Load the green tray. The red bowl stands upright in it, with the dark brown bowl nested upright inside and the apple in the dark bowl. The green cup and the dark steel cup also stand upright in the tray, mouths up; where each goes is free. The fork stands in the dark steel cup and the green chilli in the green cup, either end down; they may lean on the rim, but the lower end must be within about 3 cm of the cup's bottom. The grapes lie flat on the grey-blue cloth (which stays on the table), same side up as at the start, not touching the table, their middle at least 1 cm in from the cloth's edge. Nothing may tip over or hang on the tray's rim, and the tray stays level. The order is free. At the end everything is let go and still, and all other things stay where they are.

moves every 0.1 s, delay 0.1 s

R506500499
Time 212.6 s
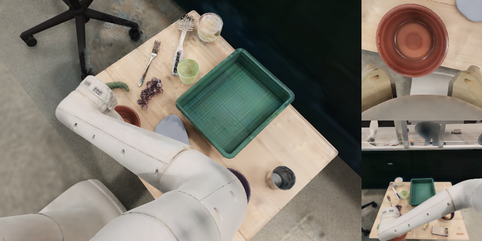C572 R448707309496600508576508436141e503586242

R511500497500502500500
R526499494499505500491
R537498492498506500492
R552497489498508500485
R560497487498510500489
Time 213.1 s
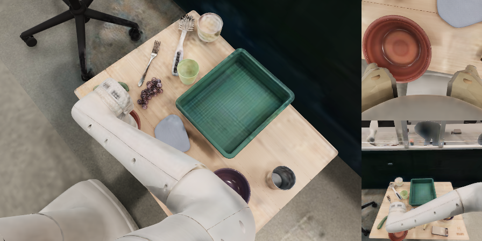C572 R460706307496600506573507432131e504585235

R566497485498511500483
R566497485498511500488
R567497485498511499483
R566498485498510500488
R565499485498511500483
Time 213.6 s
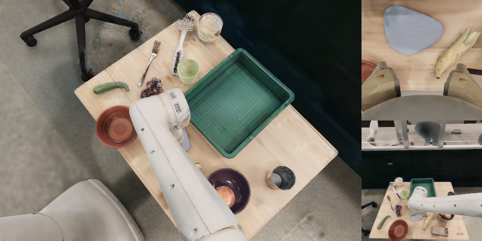C572 R494705300497600503560504420104e504585219

R565499485498511500488
R564498485498510500483
R565499485498511500489
R565499485498511500484
R564499485498510500488
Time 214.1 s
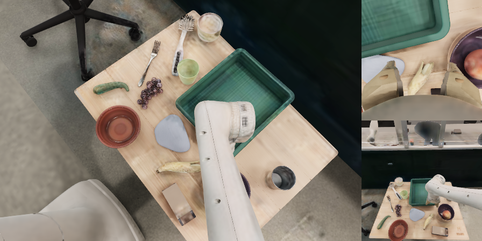C572 R531703292498600500543500410075e508590213

R564499485498510499483
R564499486498510499488
R563499487498510500484
R562499487498510500489
R552500490499508500487
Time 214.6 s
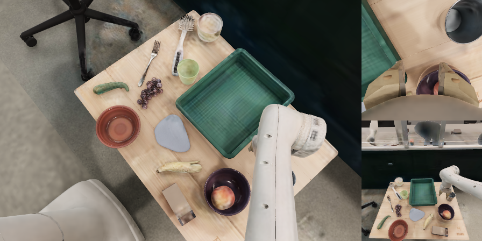C572 R564702284499600496527496404049e513597216

R543500492499506499492
R529500494499504500494
R517500497499503500500
R507501499e501498508
R502501501e499496505
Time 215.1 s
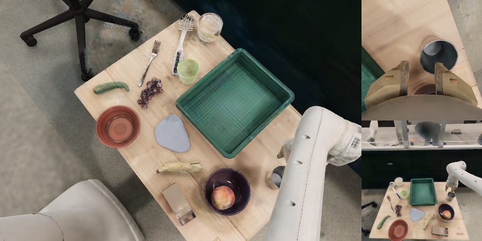C572 R578702282499600495519495402040e516602220

hold
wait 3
R500503500
R500508500499500499500
R500519499498500499500
R499529498497500499500
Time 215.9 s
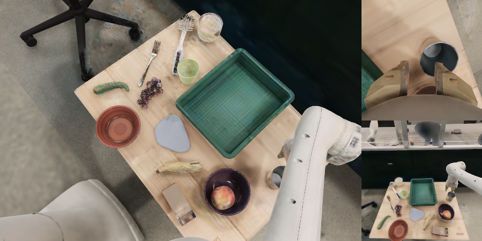C572 R578705282501600494520494402040e517602222

R499531497
R499529497
R500522497
R499515497
R500508498500501500461
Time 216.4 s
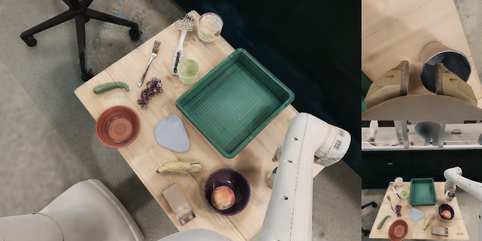C572 R578716281501600492520492402040e519607224

R500505498500501500461
R500502498500500500476
R500501498500500500493
R500501498500500500493
R500501498500500500493
R500495498
R500490498e497491502
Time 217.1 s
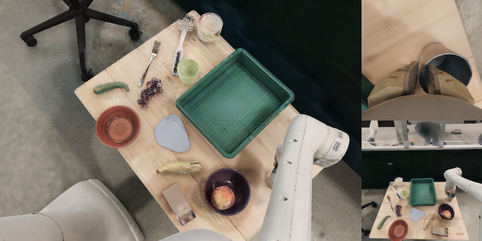C572 R578717281501600492519492402008e519607223

R500477500e495485501
R501467503
R500472504
R500480504
R500490504
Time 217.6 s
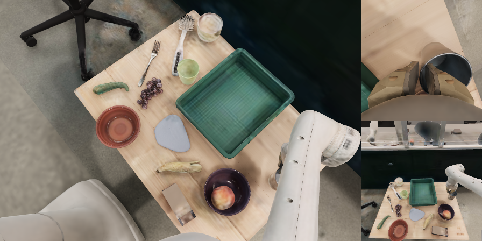C572 R578706280501600492519492402008e517602223

R500494504
R499497504
R499497503
R499497503
R499497503
R500498503
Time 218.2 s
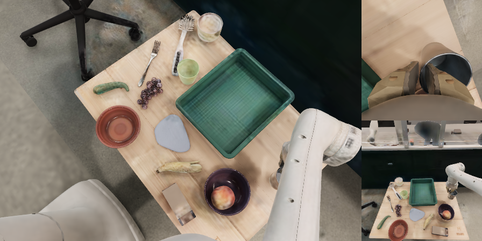C572 R578705280502600492519492402008e516601223

hold
hold
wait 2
R497497503
R493494507
R484486518
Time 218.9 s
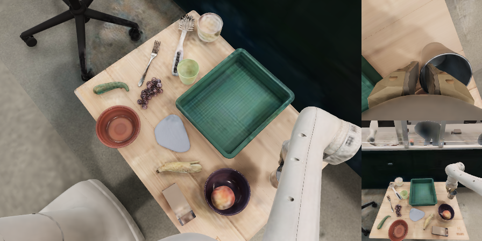C572 R577704282502600492519492402008e516599224

R477480526
R470472536
R465468540
R461468546e486475525
R459472547e486476528
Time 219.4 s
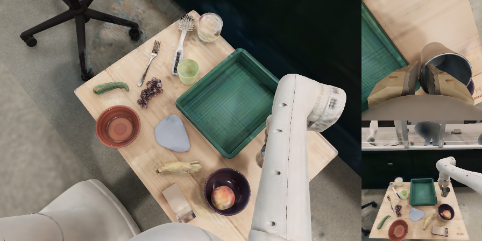C572 R561690300501600493519493402008e512592231

R460486546
R460500544
R464524539
R471541534
R481554519
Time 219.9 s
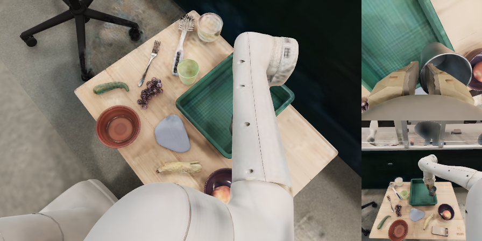C572 R543694321502600493519493402008e509590244

R488557511e508522522
R495547502e507518515
R498535499
R501522498
R500516498
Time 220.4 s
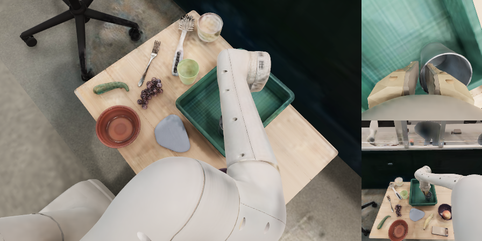C572 R540714324501600493519493402008e512598251

R501509499499500500525
R500505499499500500525
R500503499500500500518
R500502499
R500502498
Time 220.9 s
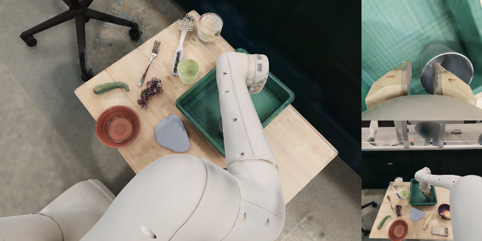C572 R540716324501600492519492402031e513599252

R500502498
R501502499
hold
hold
hold
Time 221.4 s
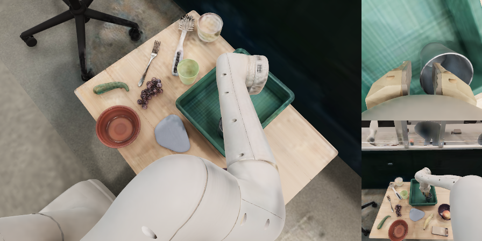C572 R540717324501600492520492402031e513599252

hold
R500494501
R500488501
R497473503
R495462505
R484466507498500499500
R473475507497500499500
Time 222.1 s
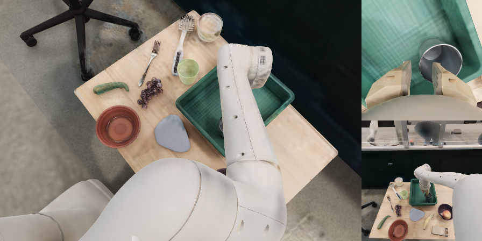C572 R538705324502600491518491402031e510594252

R455484509496499499500
R446488509494499499500
R436495512493498499505
R433500512493499499505
R432505511493498499505
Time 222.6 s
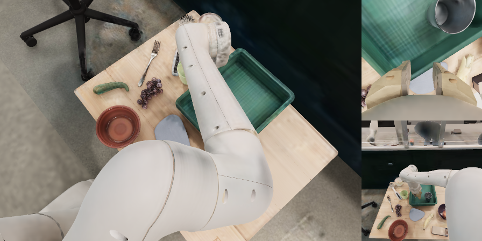C572 R510701329504598480517480404035e503588261

R433509511493498499500
R432512511492498499500e479498544
R432515510492499499500e476501548
R434515510493499498505
R435515509492498499505
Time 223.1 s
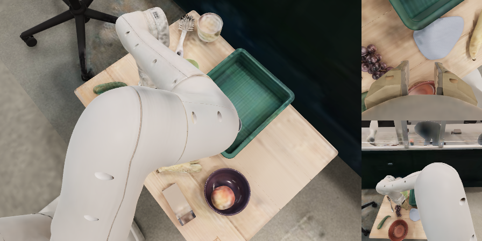C572 R477707334507595468516468407040e493589282

R434515509492498499505
R435515510493499499500
R444513508494499500500e466507543
R453511506495499500500e466503537
R471506504496499498500
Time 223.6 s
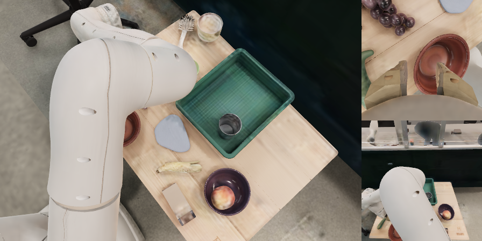C572 R447714338508590458517457411044e481594301

R481504503
R492502501
R497501500
hold
hold
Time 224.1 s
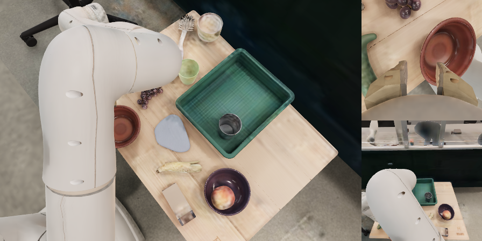C572 R443715339510589456517455412044e476596307

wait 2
R499504498
R499508497
R501516492
R503523488
R504523486e499504504
R503519487e499503504
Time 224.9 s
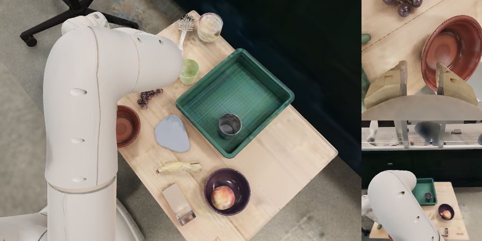C572 R443724335509589456517455412044e477598308

R502512493
R501509497
R501505499500500500460
R502503499500500500460
R502501500500500500470
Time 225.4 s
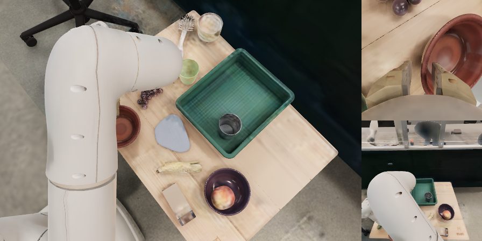C572 R443727333509589456517455412013e476599310

R502500500500500500488
R501500500500500500489
R501500500500500500489
R501494500
R501489500
R500477500
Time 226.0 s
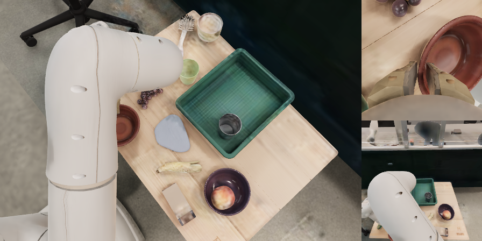C572 R444726333509589456517455412012e477598308

R499468500
R499473500
R499481500
R499490499e495490498
R499496500e495493500
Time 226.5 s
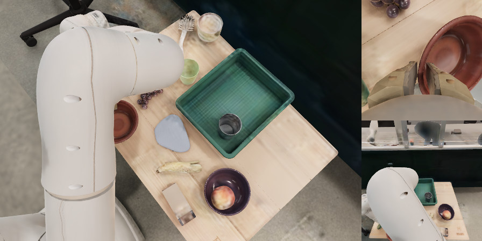C572 R444715333509589456517455412012e477593305

hold
R499498500
R498498500
R498498500
hold
hold
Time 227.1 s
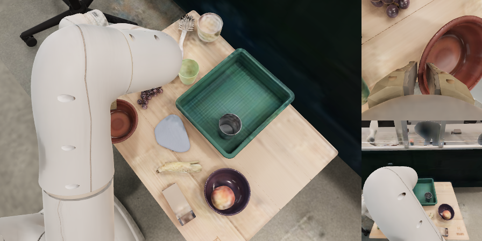C572 R444715333509589456517455412012e476590304

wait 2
R503495500500499500490
R507491501500498500490
R517481503501494501490
R525472504502492502490
R540466508504488501490
R550464509505484501490e506471469
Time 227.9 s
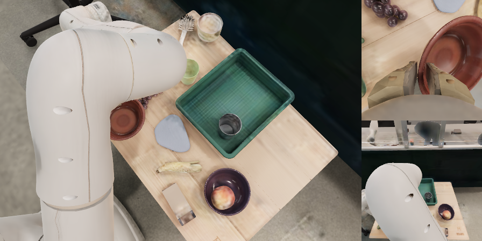C572 R454704335513590459532457415012e478585297

R559470510505481502490e506474469
R564477510504479501490
R567488510503478500490
R568494511503478500490
R568498510502478499490
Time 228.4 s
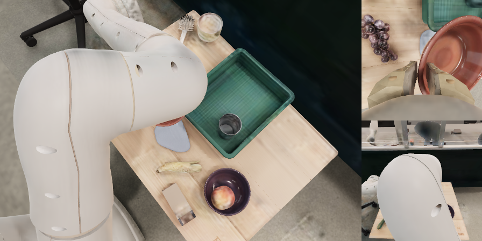C572 R485695340525593473565463434012e483577284

R569499510502478498490
R568502510501478498490
R569504508500478497490
R567513508500478496490
R565520508499479496490
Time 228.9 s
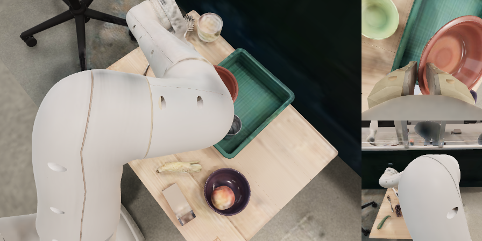C572 R520696347538592488586461468012e490580278

R559533506498481496490
R554541506498484496490
R539547502498488497490
R527549501499493498490
R513541499499497499490
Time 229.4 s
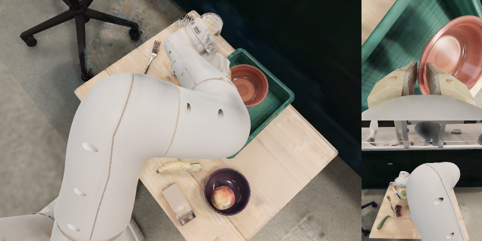C572 R542716350545589497589455493012e497590281

R506533498
R503521500
R502515500
R502507501500500500527
R501503500500500500527
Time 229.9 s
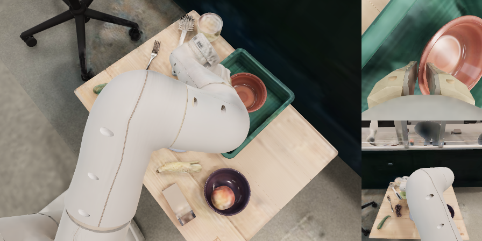C572 R544726350545589497589455494018e498597285

R501501500500500500520
hold
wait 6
R498495500
R496491500
R489477501
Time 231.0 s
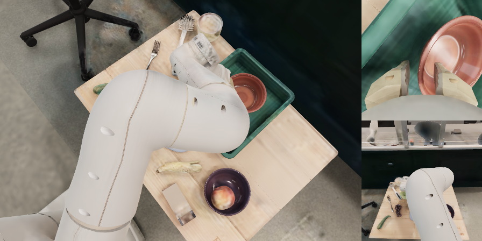C572 R543725350545589497589455494037e498595284

R484467502
R487461501
R492460496500499501500
R500464480500498504500
R507469465500497507500
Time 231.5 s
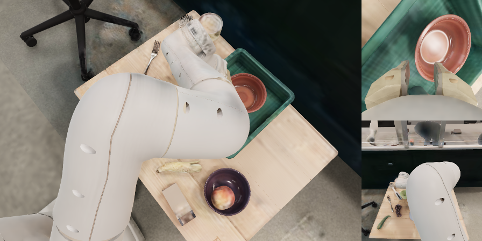C572 R538708347542591497590458496037e497585275

R512478448499497510500
R512486441498496513500
R514493436498496513500
R514497437499496513500
R513499436499496513500e510499443
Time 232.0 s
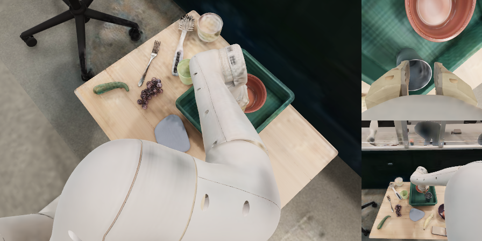C572 R544702318521598497598479506037e501578248

R514499436500497513500
R514501437500497513500
R514504437500496513500
R513509439500496513500
R513512440500497512500
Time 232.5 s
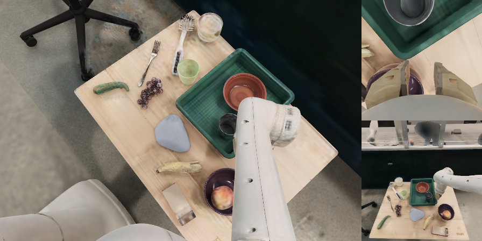C572 R551704286498600497599503516037e505580225

R510513450500498510500
R508513459500499508500
R505510474500499506500
R503507483500500504500
R501503494
